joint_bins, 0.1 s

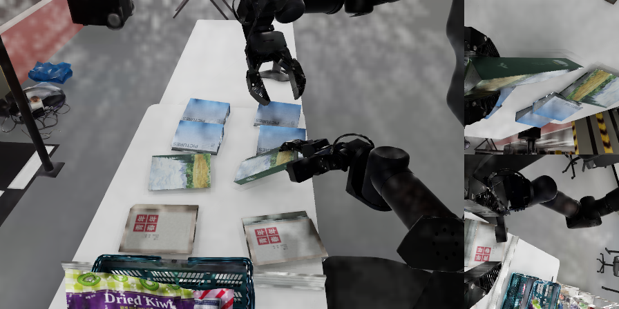R joints -40 -56 39 -112 -27 19 82, 353 -108 341, -29 74 -60, 93 37 0, 68. L joints 160 165 99 -96 108 -25 29, 312 -201 94, 49 -66 -57, 30 -49 82, 43. Camera 443 616 764, 2 -78 -63, -100 -3 0

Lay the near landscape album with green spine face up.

128 128 128 128 128 128 128 177 128 129 126 134 130 128 122 167
